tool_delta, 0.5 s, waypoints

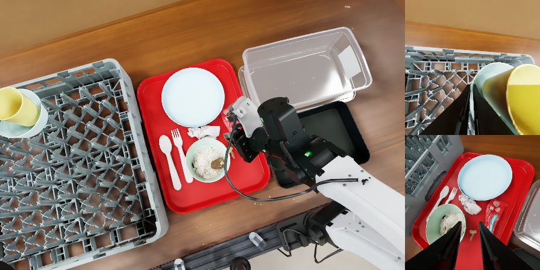R 69 644 153, -58 75 33, 69 23 69, 31. L -488 580 179, 4 75 66, 94 -26 23, 7. Camera 751, -1 97 22, 100 1 0

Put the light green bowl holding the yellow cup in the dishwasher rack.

R499494511503499498499 L493496504499502499493
